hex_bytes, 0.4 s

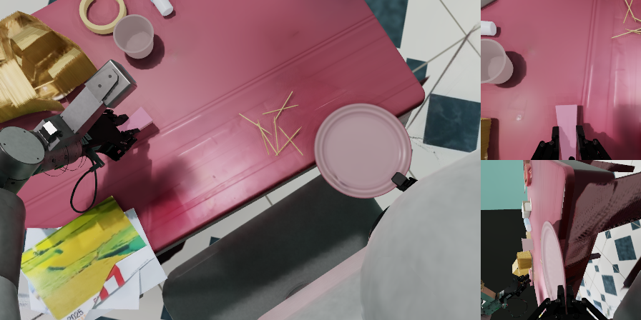R 250 1000 163, -71 31 63, 23 95 -21, 2. L -179 974 243, 44 82 37, 65 -1 -76, 22. Camera 1017, 0 98 19, 100 0 0

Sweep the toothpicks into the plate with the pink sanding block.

71788F7EB80F6A8797FFF8B18B08868318057BFDA3
